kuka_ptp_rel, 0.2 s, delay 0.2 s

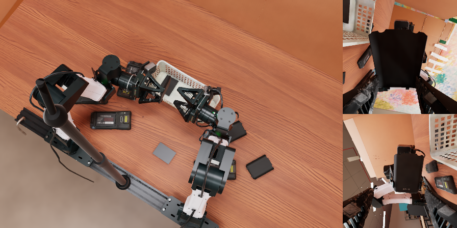R joints 12 109 39 72 -77 105, 316 -15 189, 2 100 0, -23 1 -97, 79. L joints -7 100 27 68 74 -101, 293 50 178, 15 -99 -2, 27 3 96, 59. Camera -54 -205 1394, 24 15 -96, 52 -85 0

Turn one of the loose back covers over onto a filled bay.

R: PTP_REL {A1 -0.05, A2 0.39, A3 -0.17, A4 1.88, A5 -0.01, A6 1.05}
R: GRIP(79.3)
L: PTP_REL {A1 -0.58, A2 1.60, A3 0.44, A4 2.98, A5 0.84, A6 -1.83}
L: GRIP(48.6)
